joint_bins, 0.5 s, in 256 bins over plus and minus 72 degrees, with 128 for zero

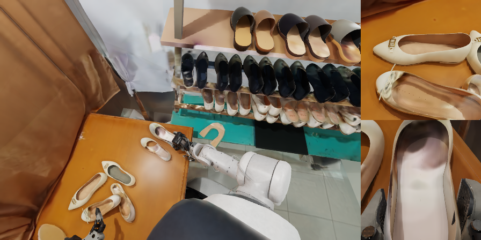R joints -115 -78 94 -107 -78 -2 1, 385 -294 54, 96 3 -29, 4 -100 0, 62. L joints 103 -80 -90 -123 77 -3 -25, 455 237 210, 96 -16 -24, -16 -99 2, 120. Camera 186 -81 953, 22 -35 -91, -84 -54 0

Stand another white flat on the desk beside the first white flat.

129 128 127 131 127 129 126 45 128 128 128 128 128 128 128 255
